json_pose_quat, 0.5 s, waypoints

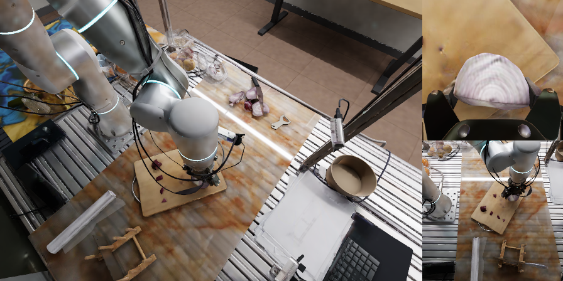R 484 55 46, 1 0 -100, 97 26 1, 81. Camera 658 -83 790, -31 34 -89, 75 67 0
{"arm": {"position": [0.484, 0.055, 0.046], "rotation": [0.002, 0.608, 0.794, 0.001], "gripper": 0.081}}

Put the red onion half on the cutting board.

{"arm": {"position": [0.483, 0.057, 0.042], "rotation": [0.003, 0.607, 0.795, 0.001], "gripper": 0.050}}
